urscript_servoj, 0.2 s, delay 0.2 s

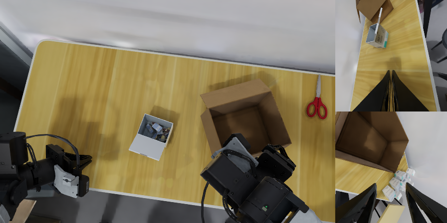R joints 46 77 63 -73 44 -4, 236 -230 185, 53 -46 -72, 55 -46 70, 59. L joints 1 70 32 -27 44 100, 244 198 92, 32 -69 -65, -85 10 -52, 6. Camera 166 -7 862, 25 0 -97, 0 -100 0
servoj([0.8097, 1.3480, 1.0963, -1.2808, 0.7693, -0.0779]) # right
rq_move(102) # right
servoj([0.0156, 1.2150, 0.5552, -0.4695, 0.7675, 1.7380]) # left
rq_move(239) # left

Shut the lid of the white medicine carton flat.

servoj([0.8213, 1.3161, 1.0973, -1.2078, 0.7762, -0.0688]) # right
rq_move(98) # right
rq_move(241) # left
